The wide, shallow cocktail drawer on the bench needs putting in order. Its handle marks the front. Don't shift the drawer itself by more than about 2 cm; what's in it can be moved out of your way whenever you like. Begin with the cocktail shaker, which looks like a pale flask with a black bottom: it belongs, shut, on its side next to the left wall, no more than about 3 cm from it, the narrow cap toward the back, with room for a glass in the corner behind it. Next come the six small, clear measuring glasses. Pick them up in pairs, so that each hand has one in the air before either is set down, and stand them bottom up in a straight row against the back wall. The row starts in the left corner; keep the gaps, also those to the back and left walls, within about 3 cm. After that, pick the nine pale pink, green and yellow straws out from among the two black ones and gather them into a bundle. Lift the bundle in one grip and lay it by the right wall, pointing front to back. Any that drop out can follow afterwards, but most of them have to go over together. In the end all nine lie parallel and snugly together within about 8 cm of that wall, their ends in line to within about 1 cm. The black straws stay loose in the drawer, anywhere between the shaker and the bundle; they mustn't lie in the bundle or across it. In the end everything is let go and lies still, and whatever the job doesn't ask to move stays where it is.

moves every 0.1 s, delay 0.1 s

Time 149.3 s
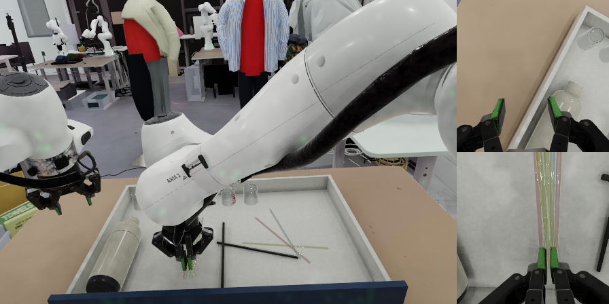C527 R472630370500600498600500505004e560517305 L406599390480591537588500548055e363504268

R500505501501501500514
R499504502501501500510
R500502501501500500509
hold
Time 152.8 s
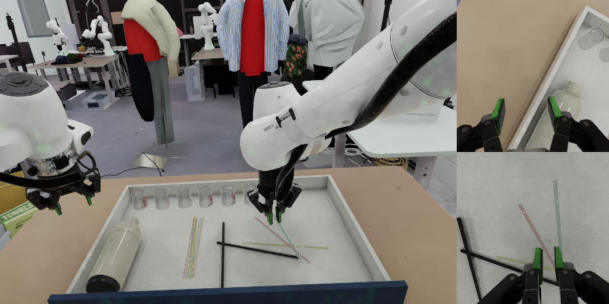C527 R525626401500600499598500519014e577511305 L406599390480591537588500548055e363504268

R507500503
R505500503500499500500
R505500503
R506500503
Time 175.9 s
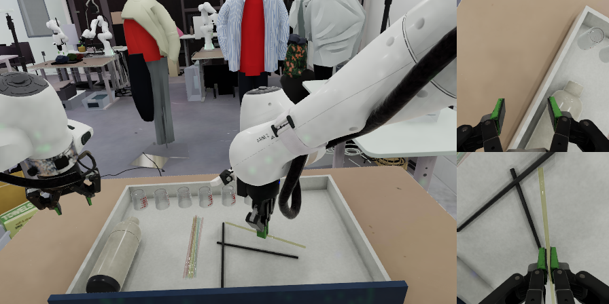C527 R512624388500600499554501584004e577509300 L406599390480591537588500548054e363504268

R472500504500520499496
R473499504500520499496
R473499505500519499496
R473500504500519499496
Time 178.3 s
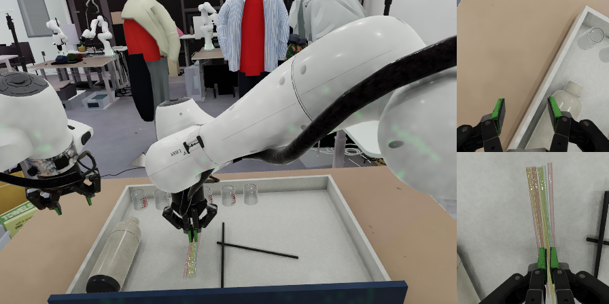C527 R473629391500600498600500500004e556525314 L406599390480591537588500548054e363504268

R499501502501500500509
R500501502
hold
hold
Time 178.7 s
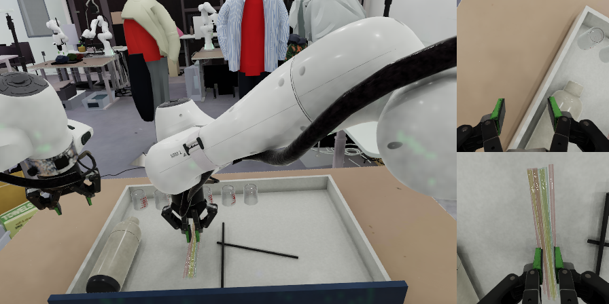C527 R473629391500600499600500500013e556525314 L406599390480591537588500548054e363504268

hold
hold
R498496500500500499536
R495491501500500499536
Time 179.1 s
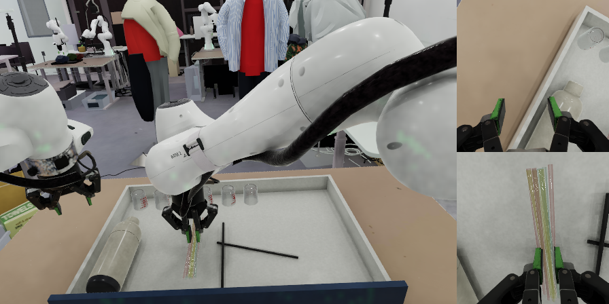C527 R473629391500600499600500500016e556525314 L406599390480591537588500548054e363504268

R496492500500500500533
R499498501500501500524
R502503500500501500514
R500500500500500500505
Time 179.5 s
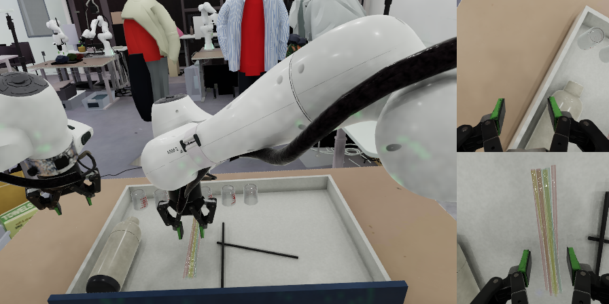C527 R472627391500600499600500499050e556525313 L406599390480591537588500548054e363504268

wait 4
R500503500
R500506500500501500500
R500507500
R500507501
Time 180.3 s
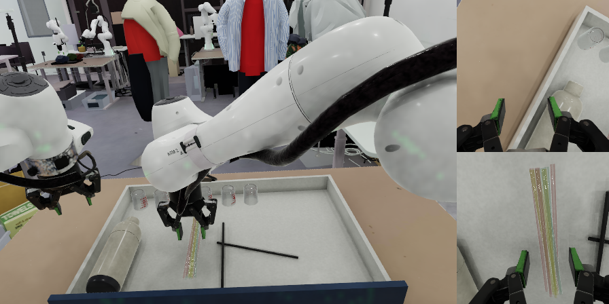C527 R472629391500600499600500499050e555525314 L406599390480591537588500548054e363504268

R500507501
R500506501
R499507501
R500507501
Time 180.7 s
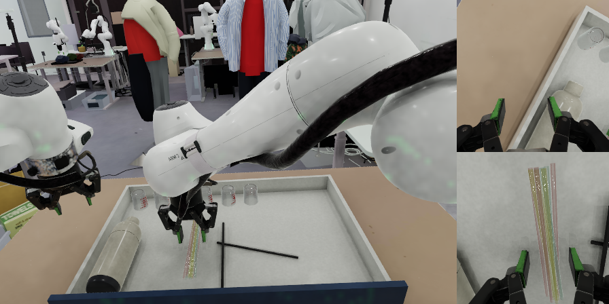C527 R472631391500600499600500499050e555526314 L406599390480591537588500548054e363504268

R500506501
R500506501
R499506501
R499506501
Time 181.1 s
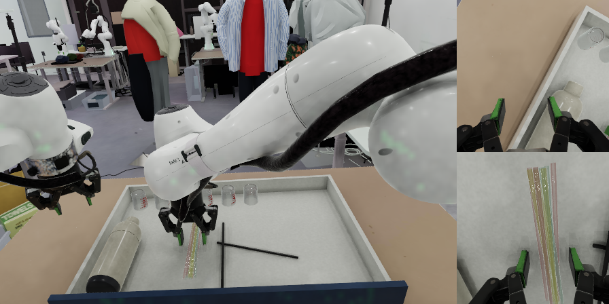C527 R472633391500600499600500499050e555526315 L406599390480591537588500548054e363504268

R499505501
R500503501
R500503501
R500504501
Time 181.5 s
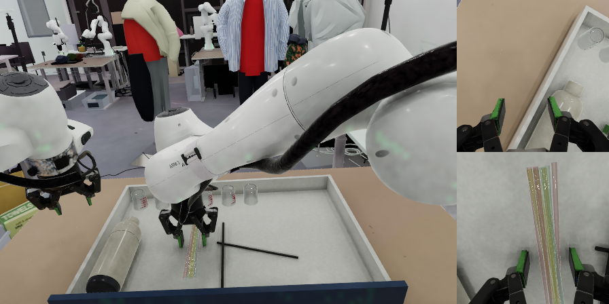C527 R472634391500600499600500499050e554527315 L406599390480591537588500548054e363504268

R500505501
R500505501
R499504501
R500500500
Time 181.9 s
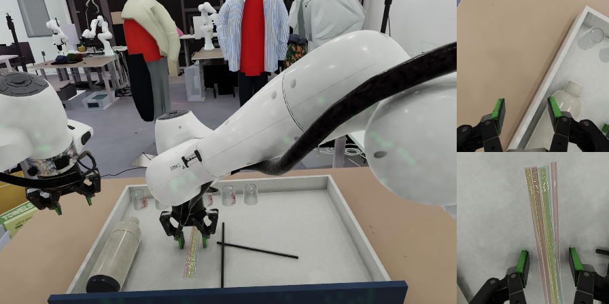C527 R472635391500600499600500499050e554527315 L406599390480591537588500548054e363504268

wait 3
R500500500500500500492
R500500500500500500492
R500500500500500500486
R500501500500500500492
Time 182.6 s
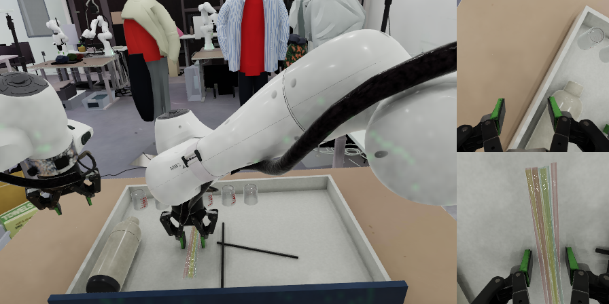C527 R472635391500600499600500499040e554527315 L406599390480591537588500548054e363504268

R500501500500500500486
R500501499500500500492
R500501499499500500469
R500500499499500500474
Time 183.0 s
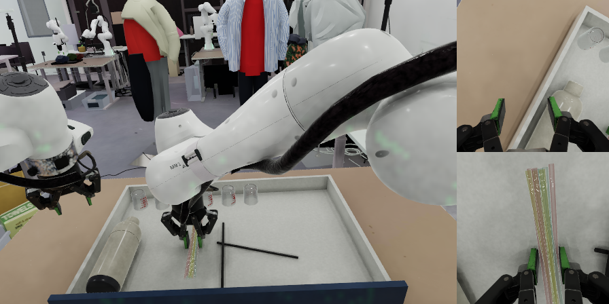C527 R472634391500600499600500499022e554527315 L406599390480591537588500548054e363504268

R499501499500500500478
R499501500500500500481
R499501500500500500482
R500501500500500500482
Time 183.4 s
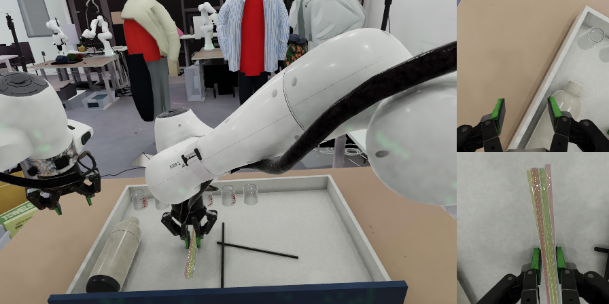C527 R472634391500600499600500499018e554527315 L406599390480591537588500548054e363504268

hold
hold
hold
hold
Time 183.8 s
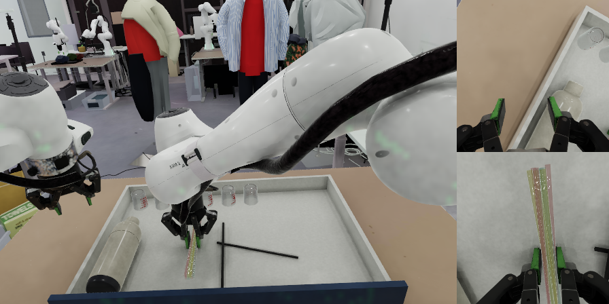C527 R472634391500600499600500499017e555527315 L406599390480591537588500548054e363504268

hold
R500499500
R500497500
R501490500
R501483500
R510480499499500500484
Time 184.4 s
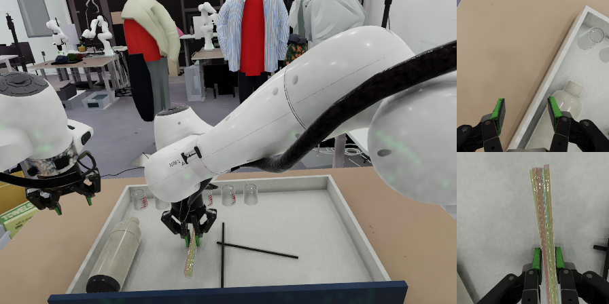C527 R472631391500600499600500498012e556525314 L406599390480591537588500548054e363504268

R518480500500500500488
R520485500500500500490
R513491499500500500491
R506495499500499501491
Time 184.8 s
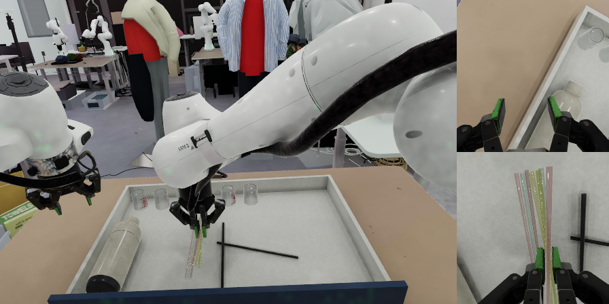C527 R478626391501600499600499498008e559521311 L406599390480591537588500548054e363504268

R506495501
R508493500
R507494499
R507494499
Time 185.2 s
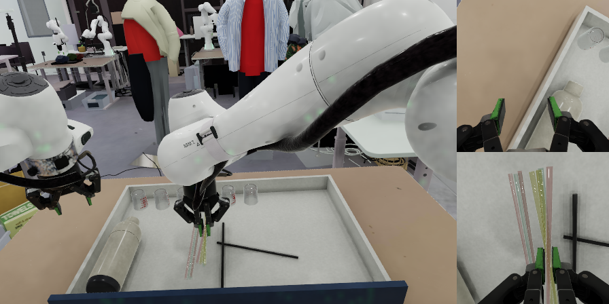C527 R481625391500600499600500499008e561520310 L406599390480591537588500548054e363504268

R505495501
R502496501
R500498500
hold
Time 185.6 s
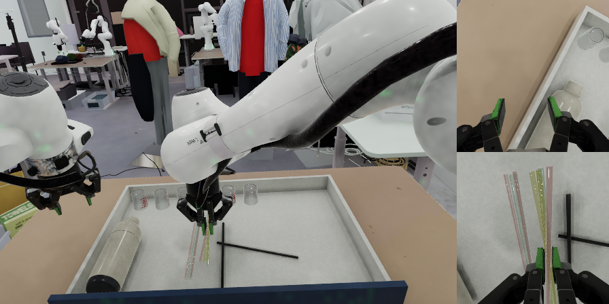C527 R482624391500600499600500499008e561519310 L406599390480591537588500548054e363504268

R500498500
R500498500
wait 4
R486502500
R473504500
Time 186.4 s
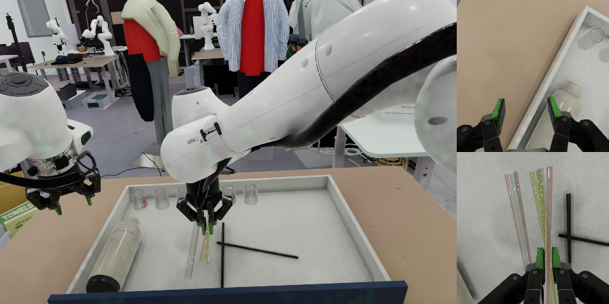C527 R481623391499600499600501499008e560520310 L406599390480591537588500548054e363504268

R470511501
R480516502
R494516503
R498514502
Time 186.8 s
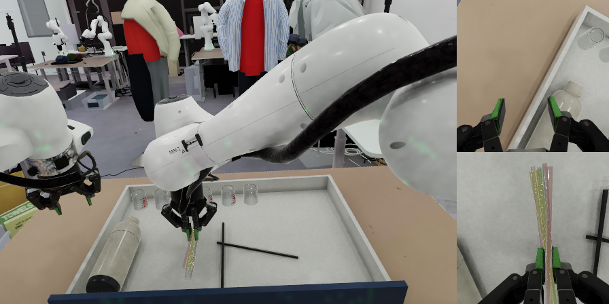C527 R472629391499600498600500499008e556525313 L406599390480591537588500548054e363504268

R500510502
R499508502
R499505501
R500505501
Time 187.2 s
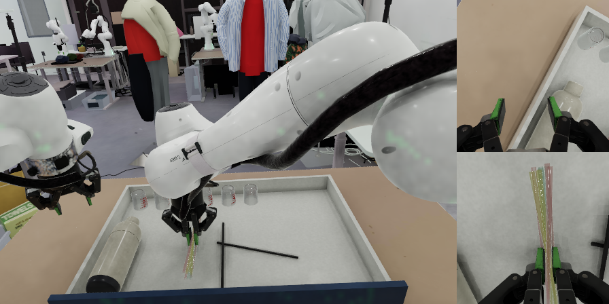C527 R472631391499600499600501499008e555526314 L406599390480591537588500548054e363504268

R500504501500501499518
R500504501500501499518
R500504501500500499517
R500503501501500500508
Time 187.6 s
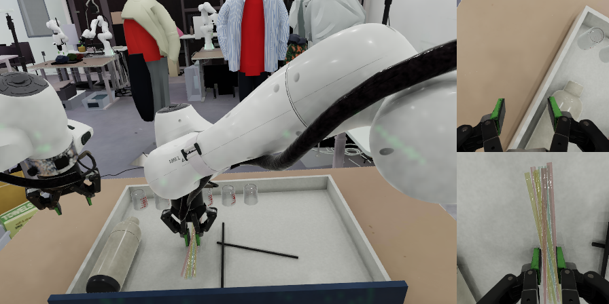C527 R472632391500600498600500499026e555526314 L406599390480591537588500548054e363504268

hold
hold
hold
hold
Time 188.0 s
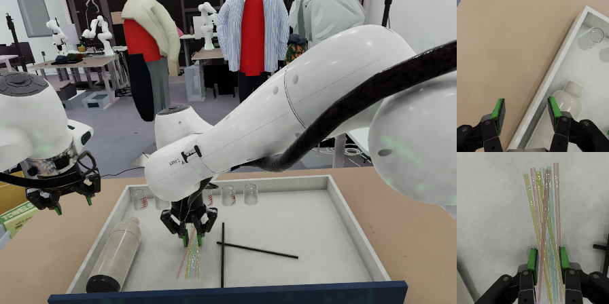C527 R472633391500600499600500499026e555526314 L406599390480591537588500548054e363504268

hold
hold
hold
R500500500500500500509
